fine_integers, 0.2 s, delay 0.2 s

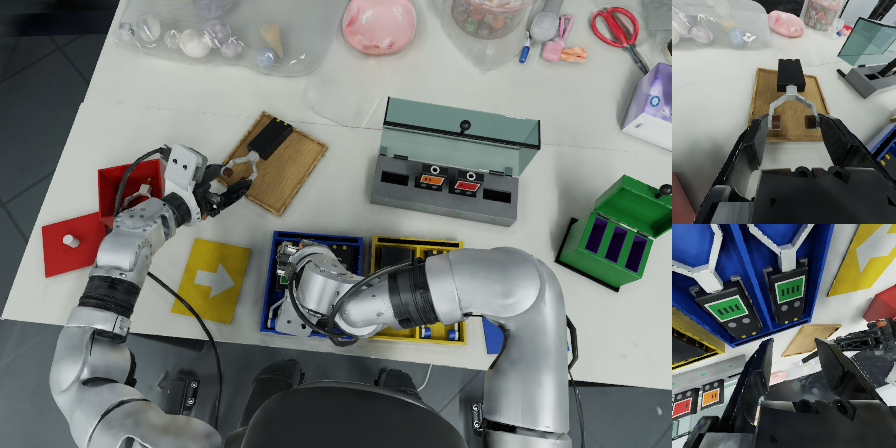R 264 94 77, 44 29 -85, 1 94 33, 45. L 382 227 54, 77 -46 -44, -42 -89 18, 54. Camera 94 17 692, 34 5 -94, 15 -99 0
26390,9355,7708,1194,26557,4500,4483,38152,22728,5413,23527,-3940,13800,5358

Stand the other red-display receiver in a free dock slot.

28162,8581,10632,2640,24131,8357,4420,36308,20481,8178,21311,-2179,11573,4264
